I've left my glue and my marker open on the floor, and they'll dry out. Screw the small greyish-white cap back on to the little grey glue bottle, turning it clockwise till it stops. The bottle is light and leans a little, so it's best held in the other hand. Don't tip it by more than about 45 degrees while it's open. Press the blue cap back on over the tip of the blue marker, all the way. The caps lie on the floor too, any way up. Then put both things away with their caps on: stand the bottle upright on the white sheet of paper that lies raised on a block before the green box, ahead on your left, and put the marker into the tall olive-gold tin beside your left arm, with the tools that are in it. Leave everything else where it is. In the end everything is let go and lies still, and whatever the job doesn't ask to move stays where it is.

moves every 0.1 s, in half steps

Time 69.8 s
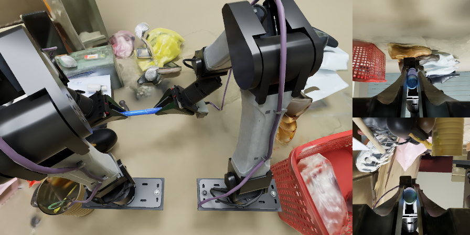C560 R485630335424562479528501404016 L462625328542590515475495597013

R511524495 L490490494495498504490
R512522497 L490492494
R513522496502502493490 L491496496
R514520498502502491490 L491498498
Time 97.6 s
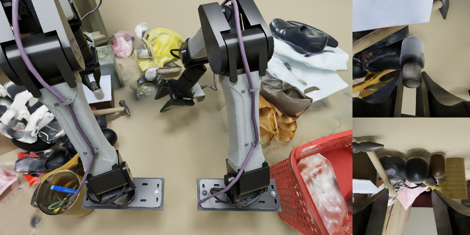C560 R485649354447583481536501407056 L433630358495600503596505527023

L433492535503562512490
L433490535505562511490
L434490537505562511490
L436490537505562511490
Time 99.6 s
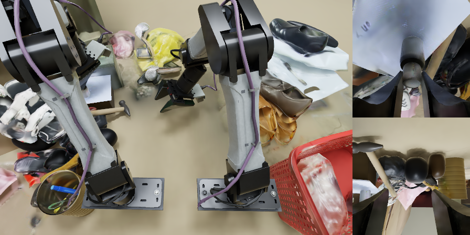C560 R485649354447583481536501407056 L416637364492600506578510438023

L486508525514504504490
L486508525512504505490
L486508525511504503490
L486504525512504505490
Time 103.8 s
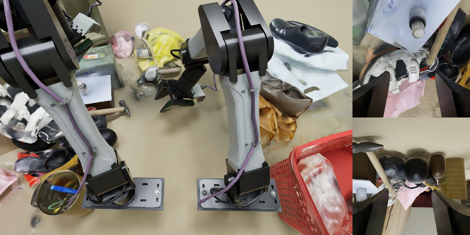C560 R485649354447583481536501407056 L415614366491599512576515437059

L500506500
L500506500
L500506500
L500506500
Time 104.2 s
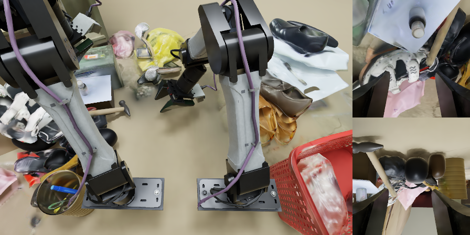C560 R485649354447583481536501407056 L415614366491599512576515437059

L500506500
L500506500
L500504500
L500504500
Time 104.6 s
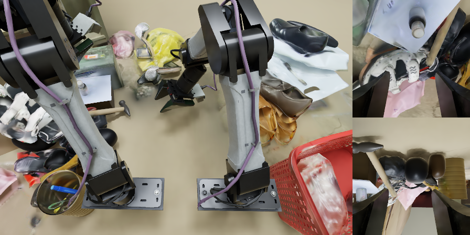C560 R485649354447583481536501407056 L415614366491599512576515437059

L500504500
L500504500
L500504500
L500504500
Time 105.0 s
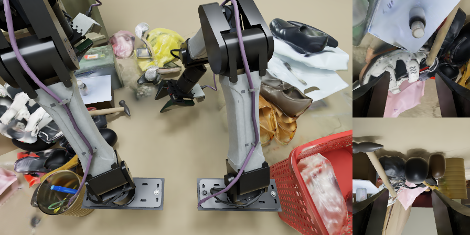C560 R485649354447583481536501407056 L415614366491599512576515437059

L500504500
L500504500
L500504500
L500504500
L500504500
L500504500
done
